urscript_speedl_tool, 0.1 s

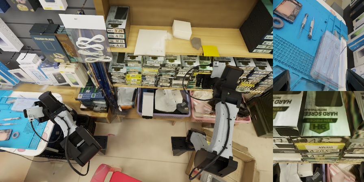R 361 619 458, 4 57 82, 100 -1 -4, 98. L -568 751 320, -92 38 6, -18 -57 80, 68. Camera 874, -1 86 52, 100 1 0

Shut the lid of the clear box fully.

speedl(in_tool([0.000, 0.000, 0.000, 0.00, 0.00, 0.00]), a=5) # right
rq_move(0) # right
speedl(in_tool([0.003, -0.007, -0.013, 0.03, -0.05, 0.09]), a=5) # left
rq_move(74) # left
